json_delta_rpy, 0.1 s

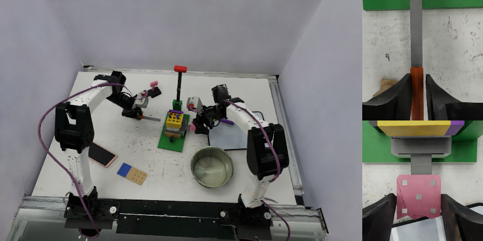R 361 -115 90, 12 70 -70, 99 -17 0, 54. L 407 153 87, -6 -69 -72, -98 16 -8, 16. Camera -152 -48 935, 54 1 -84, 3 -100 1

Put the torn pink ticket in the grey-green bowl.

{"right": {"position": {"x": -0.4, "y": 0.0, "z": -1.3}, "rotation": {"roll": 0.0, "pitch": 0.3, "yaw": 0.0}, "grip": 0.15}, "left": {"grip": 0.00}}
